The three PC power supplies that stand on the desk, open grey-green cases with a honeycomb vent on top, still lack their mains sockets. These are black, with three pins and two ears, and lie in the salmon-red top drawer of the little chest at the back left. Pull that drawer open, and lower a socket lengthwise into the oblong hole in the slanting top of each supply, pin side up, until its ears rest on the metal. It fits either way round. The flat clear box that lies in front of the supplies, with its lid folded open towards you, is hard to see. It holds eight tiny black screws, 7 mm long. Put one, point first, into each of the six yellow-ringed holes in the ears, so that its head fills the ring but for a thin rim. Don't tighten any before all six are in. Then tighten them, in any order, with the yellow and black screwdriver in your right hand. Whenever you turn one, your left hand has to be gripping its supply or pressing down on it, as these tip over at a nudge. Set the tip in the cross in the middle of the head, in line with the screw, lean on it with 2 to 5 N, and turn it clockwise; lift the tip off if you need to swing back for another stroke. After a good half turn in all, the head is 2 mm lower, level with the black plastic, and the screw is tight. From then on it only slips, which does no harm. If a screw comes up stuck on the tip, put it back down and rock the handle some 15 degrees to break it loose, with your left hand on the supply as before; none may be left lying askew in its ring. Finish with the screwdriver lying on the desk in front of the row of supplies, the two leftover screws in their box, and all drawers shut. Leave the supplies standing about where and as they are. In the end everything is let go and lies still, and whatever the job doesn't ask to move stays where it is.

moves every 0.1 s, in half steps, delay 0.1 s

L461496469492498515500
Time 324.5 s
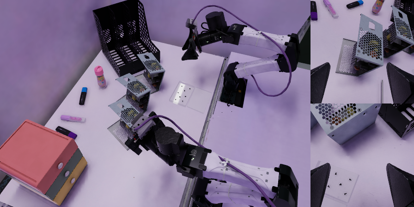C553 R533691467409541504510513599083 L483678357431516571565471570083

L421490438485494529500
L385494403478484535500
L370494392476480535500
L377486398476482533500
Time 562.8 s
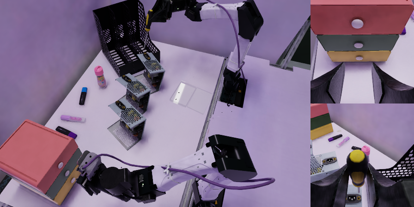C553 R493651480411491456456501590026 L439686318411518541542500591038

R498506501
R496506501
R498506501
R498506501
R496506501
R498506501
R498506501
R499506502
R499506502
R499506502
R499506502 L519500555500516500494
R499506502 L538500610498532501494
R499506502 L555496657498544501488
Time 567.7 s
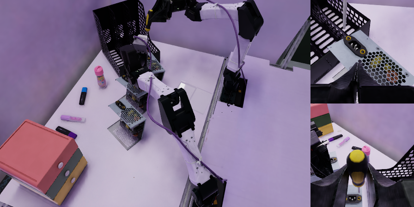C553 R493651480411492456456502590026 L490691462527523594596499472000

L500494500
L499496498
hold
hold
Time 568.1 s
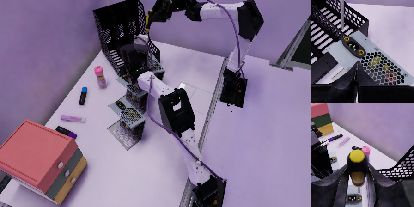C553 R493651480411492456456502590026 L490690462528523593596499472000

hold
L497508497
L497514497
L497520495
L498526494
L498530494
L498526494
L497518497
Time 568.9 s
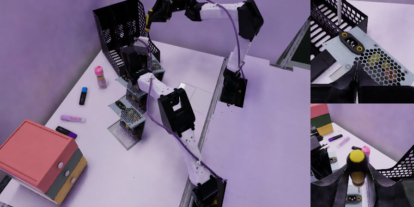C553 R493651480411492456456502590026 L491694462528523593596498471000

L497512497
L498506499
L498506499
L497506497
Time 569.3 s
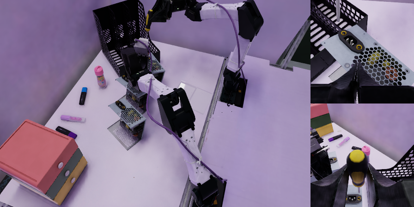C553 R493651480411492456456502590026 L491695462528523593596499471000

L497508497
L497506497
L498502499
L497502497
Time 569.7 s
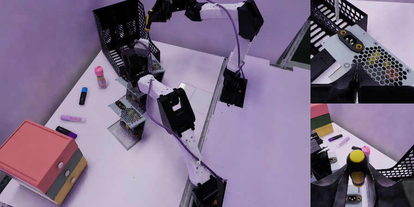C553 R493651480411492456456502590026 L491695462529522593596499471000

L497502497
L497502497
L497502497
L497502497
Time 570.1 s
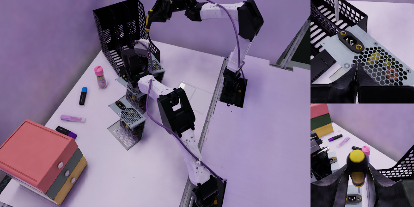C553 R493651480411492456456502590026 L491695462529522593596500470000

L497502497
L497502497
L497502497
L497502497
L497502497
L497502497
L497502497
L497502497
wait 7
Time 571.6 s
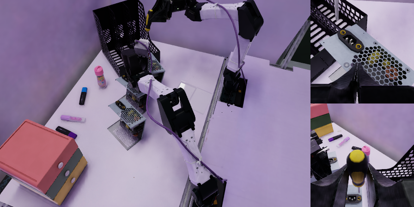C553 R493651480411492456456502590026 L491695461529522593596499471000

L500504500
L500504500
L500504500
L500506500
L500506500
L500506500
L498508501
L498508501
L498508501
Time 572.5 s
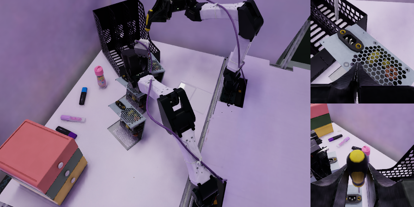C553 R493651480411492456456502590026 L491695461529522593596500471000

L500508500
L498508501
L498508501
L498508501
L500510500
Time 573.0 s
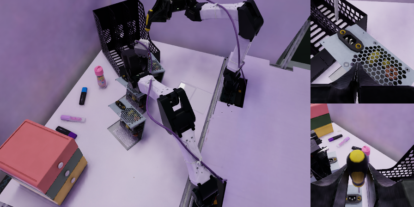C553 R493651480411492456456502590026 L491695461529522593596500470000

L501510502
L498510501
L498510501
L500510500
R502502499 L500512500
R506502498501500502490 L500512500
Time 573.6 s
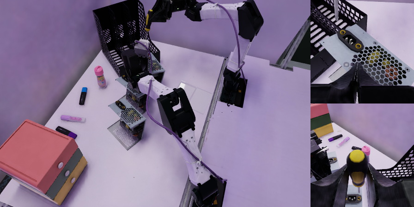C553 R493651480411492456456502590026 L491695461529521593595500470000

R510506499 L500512500
R515512500503500503490 L498512501
R513518501 L498512501
R513526501 L500510500
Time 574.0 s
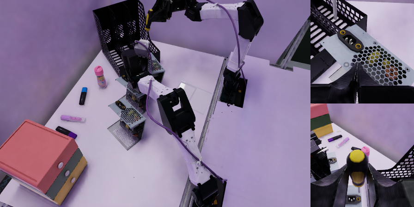C553 R493651480411491456456500590026 L491695461529521593595500470000

R510526499 L500510500
R511528501499500498490 L498512501
R509530502497500497490 L498512501
R509530502 L498512501
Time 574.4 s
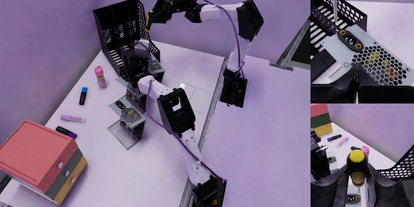C553 R493652480411491456456500590026 L491695461529521593595500470000

R509530502 L500510500
R509528502 L498510501
R509526502 L498512501
R509524502 L500510500
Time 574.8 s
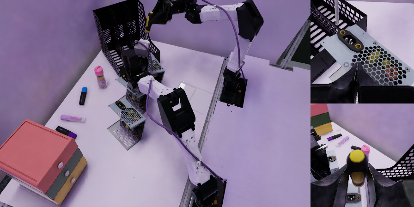C553 R493653480411491456456500590026 L491695461529521593595500470000

R507524502 L500512500
R507522502 L500512500
R507522502 L500512500
R507520502 L498510501
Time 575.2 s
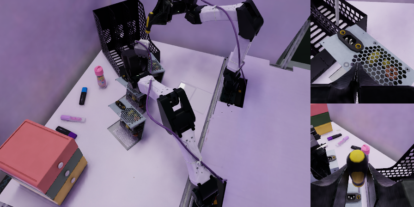C553 R493654480411491456456500590026 L491695461529521593595500470000

R506510500 L498512501
R504502501 L498512501
L498510501
R503498497 L498512501
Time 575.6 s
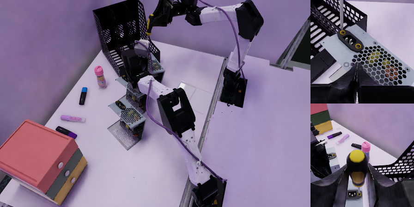C553 R494657480410491457456502590026 L491695461529521593595500470000

R503498497 L498510501
L498510501
L498510501
L498510501
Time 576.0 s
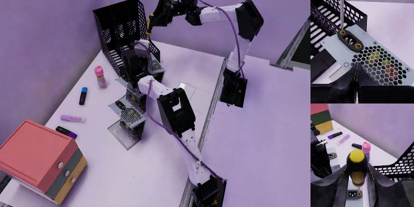C553 R494656480411491456456502590026 L491695461529521593595500470000

R500500500 L498510501
R501500502 L498510501
L500512500
L498510501
L498510501
L498510501
L500510500
L498512501
L500512500
L498512501
R495514505497502497490 L500510500
R488530509494502493490 L498512501
R487558506490504484490 L500512500
R486582502483506476490 L500512500
R485582504483518474490 L500512500
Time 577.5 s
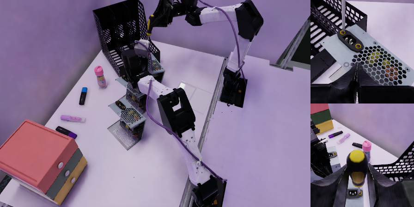C553 R494659480410492456456504590026 L491695461529521593595500470000

R484578510483528474490 L500512500
R485580512482536472490 L498512501
R485582512483536469490 L498512501
R485584512483536469490 L500512500
